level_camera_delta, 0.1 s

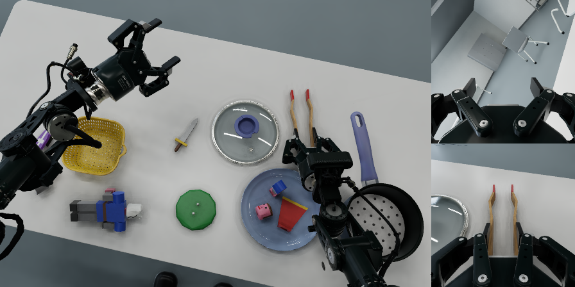R 222 973 309, -4 51 86, 100 0 4, 42. L -91 727 427, 76 4 65, 33 84 -44, 88. Camera 992, 0 96 28, 100 0 0

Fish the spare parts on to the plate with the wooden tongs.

R500500500500500500501
